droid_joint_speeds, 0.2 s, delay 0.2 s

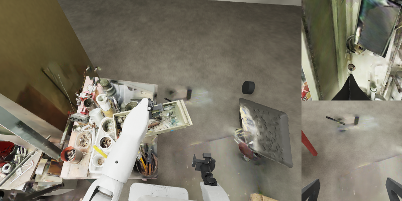R joints 18 -4 2 61 -2 12 -1, 368 -247 21, 81 -2 -59, 0 -100 4, 89. L joints 3 4 -15 -88 -86 33 74, 533 142 256, 26 9 -96, -91 -30 -27, 0. Torso joints -36. Base. Head 6 59. Camera 155 64 1059, 51 5 -86, 10 -100 -1

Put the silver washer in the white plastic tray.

[0.00, 0.00, 0.00, 0.00, 0.00, 0.00, 0.00, 0.01, 0.01, -0.02, 0.01, 0.07, 0.02, -0.01, -0.07, 1.00, 0.000, 0.000, 0.000, 0.00, 0.00, 0.00]
